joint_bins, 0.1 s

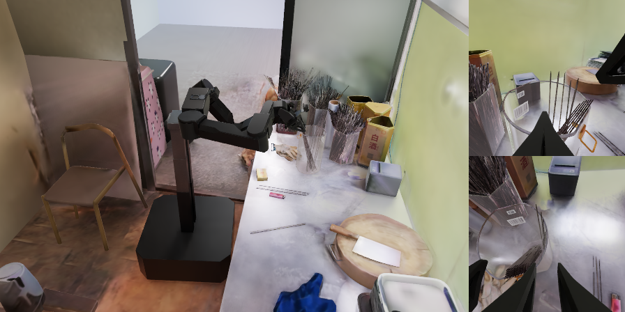R joints -95 27 84 -102 -89 -79 53, 676 -114 298, 72 2 -69, -5 -99 -9, 24. L joints 39 -2 -20 93 26 -10 -37, 691 -12 265, 78 -63 2, -63 -78 0, 0. Torso joints 100. Base. Camera 404 -1718 1214, -4 82 -56, 100 5 0

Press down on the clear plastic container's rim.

128 127 128 128 128 128 128 63 128 128 128 128 128 128 128 0 128 128 128 128
